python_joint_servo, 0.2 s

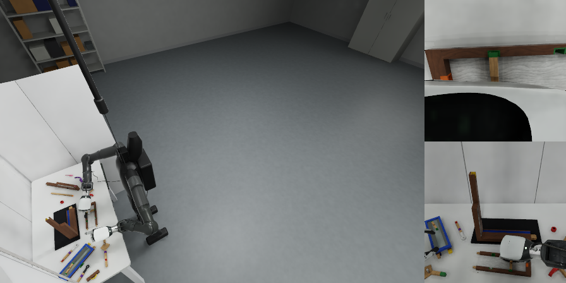R joints -59 -35 92 -3 -46 6 5, 429 -13 16, 1 1 -100, 16 99 1, 9, tips -57 138 170, -52 169 164, -41 122 106, -58 127 97, -85 124 93. L joints -3 60 -47 -26 4 19 55, 405 267 171, 66 -60 -44, 69 26 68, 44, tips -5 120 188, -5 184 181, 5 124 115, 24 130 113, 45 130 116. Camera -29 1224 1692, -37 -59 -72, -84 53 0
right.servo_j([-1.030, -0.606, 1.597, -0.046, -0.797, 0.105, 0.092])
right.gripper.move(0.009)
right.move_thumb(-0.057, 0.138, 0.170)
right.move_index(-0.052, 0.169, 0.164)
right.move_middle(-0.041, 0.122, 0.106)
right.move_ring(-0.058, 0.127, 0.097)
right.move_little(-0.085, 0.124, 0.093)
left.servo_j([-0.047, 1.039, -0.812, -0.451, 0.069, 0.339, 0.965])
left.gripper.move(0.044)
left.move_thumb(-0.005, 0.120, 0.188)
left.move_index(-0.005, 0.184, 0.181)
left.move_middle(0.005, 0.124, 0.115)
left.move_ring(0.024, 0.130, 0.113)
left.move_little(0.045, 0.130, 0.116)

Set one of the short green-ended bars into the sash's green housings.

right.servo_j([-0.998, -0.600, 1.575, -0.032, -0.823, 0.079, 0.111])
right.gripper.move(0.000)
left.gripper.move(0.050)
left.move_thumb(-0.005, 0.121, 0.187)
